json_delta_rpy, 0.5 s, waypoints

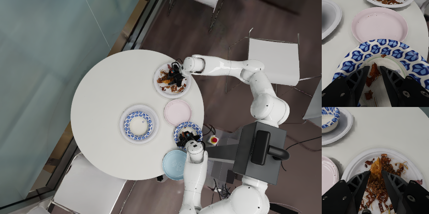R 493 -332 68, 47 25 -85, 47 -89 0, 24. L 295 -36 17, 34 -41 -85, -77 -64 0, 24. Camera 396 123 1346, 7 -21 -98, -95 -31 0

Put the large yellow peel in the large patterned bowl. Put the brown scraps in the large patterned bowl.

{"right": {"position": {"x": 0.1, "y": 0.1, "z": 0.1}, "grip": 0.24}, "left": {"position": {"x": -0.1, "y": 0.1, "z": 26.0}}}
